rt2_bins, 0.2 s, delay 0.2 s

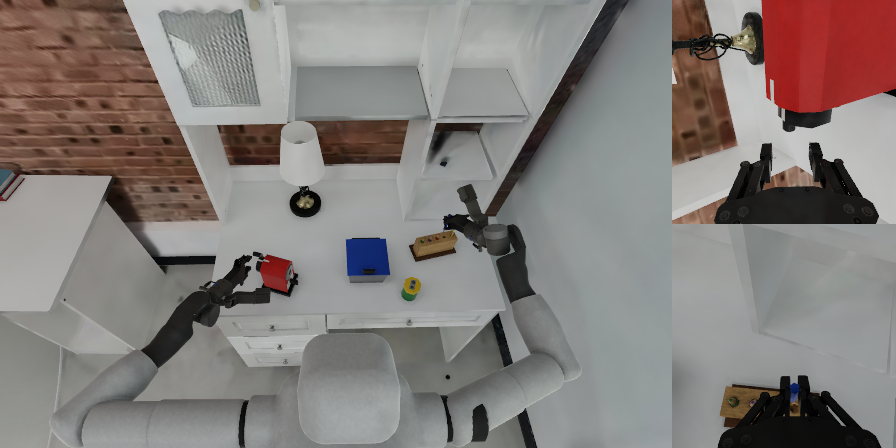R 620 -375 187, 75 20 -63, 32 -95 8, 7. L 486 287 136, 82 -28 -50, -47 16 -87, 34. Camera -96 25 1195, 57 -2 -82, -2 -100 1

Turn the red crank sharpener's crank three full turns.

0 127 142 126 108 120 150 255 128 128 128 128 128 128 130
